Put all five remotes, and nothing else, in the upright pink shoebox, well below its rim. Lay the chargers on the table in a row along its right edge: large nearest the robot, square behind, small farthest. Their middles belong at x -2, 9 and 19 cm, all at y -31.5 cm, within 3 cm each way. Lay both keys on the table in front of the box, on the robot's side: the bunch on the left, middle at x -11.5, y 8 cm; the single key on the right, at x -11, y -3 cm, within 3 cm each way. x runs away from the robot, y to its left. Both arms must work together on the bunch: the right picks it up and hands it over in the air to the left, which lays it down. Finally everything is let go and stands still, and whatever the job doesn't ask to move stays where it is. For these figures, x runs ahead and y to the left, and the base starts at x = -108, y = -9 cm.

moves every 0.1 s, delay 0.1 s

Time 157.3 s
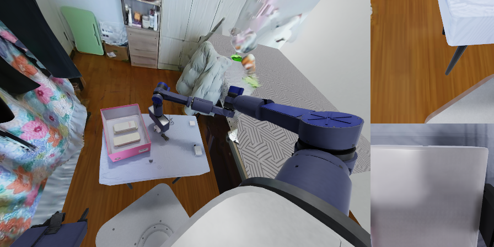C553 R505682360511599509568499427049e583599349 L439659245494577563599499511082e427634119 E460562

R500500500500500500491
R500501500500500500491
R500497500
R499494499
R500491500
R500489500
R500488501
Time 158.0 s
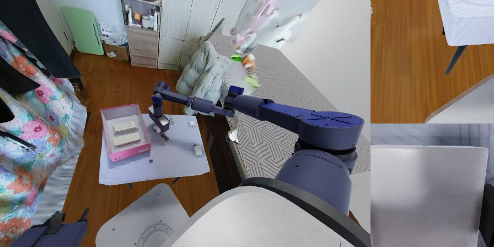C553 R505680359511599509568499427049e583599350 L439659245494577563599499511082e427634119 E460562

R500488501500498500490
R499488501500491501490
R499488500500485500490
R501493501500491500490
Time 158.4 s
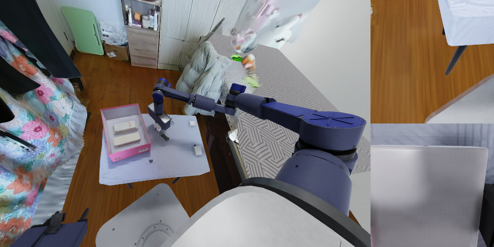C553 R504675359510599510575499433049e584596351 L439659245494577563599499511082e427634119 E460562

R500498501
hold
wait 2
R504501502501499500490e505500501
R518505507501494500490e520498503
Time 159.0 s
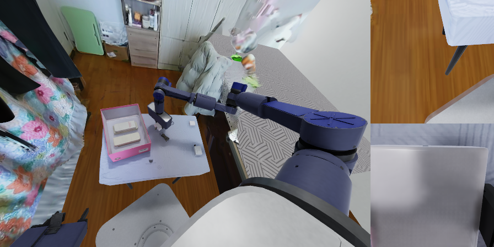C553 R505674359509599510578499437049e586595352 L439659245494577563599499511082e427634119 E460562

R535510511501487501490e540494505
R552512513501481501490e557489505
R565512511501477500490e569483502
R573509505501475499490e574476498
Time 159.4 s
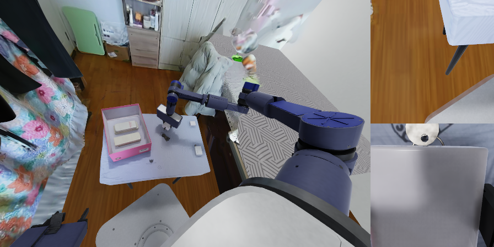C553 R520677364504599514590502457049e603591354 L439659245494577563599499511082e427634119 E460562

R576505496501474499490e575469494
R574501488500475499490e571463489
R568497483499477498490e562462487
R557494481499480498490e549464486
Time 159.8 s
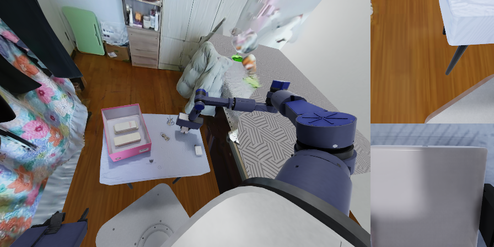C553 R550678362500599515600501495049e632579351 L439659245494577563599499511082e427634119 E460562

R543494483499485499490e536470488
R526496489500491499490e521481492
R510498496500497500490e508493497
R502500499
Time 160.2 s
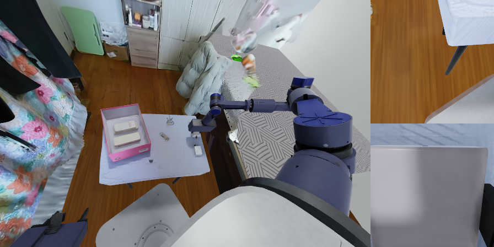C553 R566676356499599514599499514049e646568347 L439659245494577563599499511082e427634119 E460562

hold
hold
hold
R500505500
R500510499
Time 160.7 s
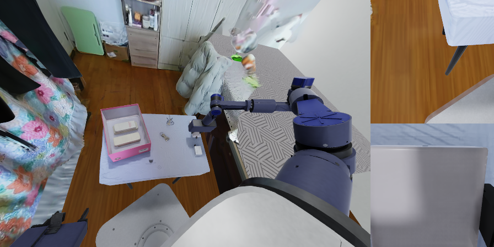C553 R565677355498599514599500514049e646568347 L439658245494577563599499511082e427634119 E460562

R500512499
R500512500
R500507500
R500504500
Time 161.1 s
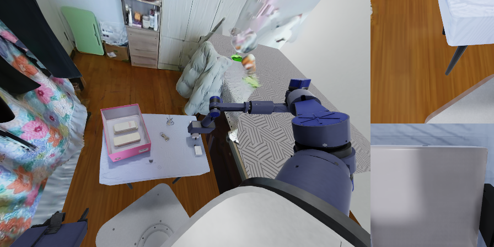C553 R566681356498599514599500514049e645570347 L439658245494577563599499511082e427634119 E460562

R500504500
R500503500500500500514
R500502499500500499514
R500501500500500500509
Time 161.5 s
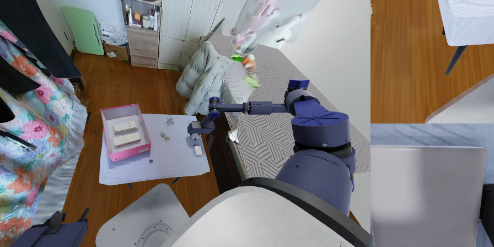C553 R565682356498599514599500514058e645570347 L439658245494577563599499511082e427634119 E460562

hold
hold
hold
R500495500
